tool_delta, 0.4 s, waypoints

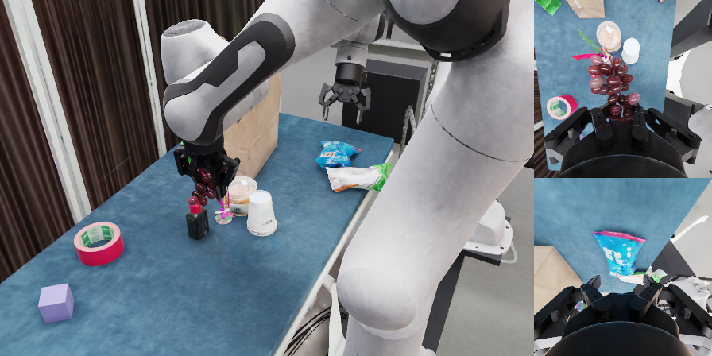R 203 652 1234, -17 81 -56, 96 0 -29, 85. L -120 553 771, 4 99 9, 91 1 -42, 32. Camera 764, -1 57 82, 100 2 0

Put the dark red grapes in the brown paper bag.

R510500502500501500501 L506513492497503503468
